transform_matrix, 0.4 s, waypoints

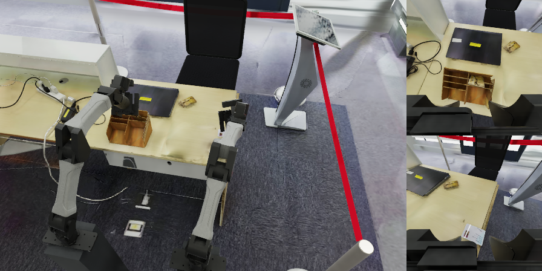R 656 -279 86, 75 33 -57, 41 -91 1, 70. L 547 191 181, 60 10 -80, 17 -99 0, 72. Camera -300 -329 1087, 65 12 -75, 18 -98 0
right matrix: 0.521 0.406 0.751 0.656 0.236 -0.914 0.330 -0.279 0.820 0.005 -0.572 0.086; gripper: 0.070
left matrix: 0.784 0.172 0.596 0.547 0.137 -0.985 0.104 0.191 0.605 0.000 -0.796 0.181; gripper: 0.072

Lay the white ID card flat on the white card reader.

right matrix: 0.544 0.425 0.723 0.658 0.244 -0.905 0.348 -0.280 0.803 -0.013 -0.596 0.061
left matrix: 0.779 0.171 0.603 0.548 0.136 -0.985 0.104 0.191 0.612 0.001 -0.791 0.184; gripper: 0.074
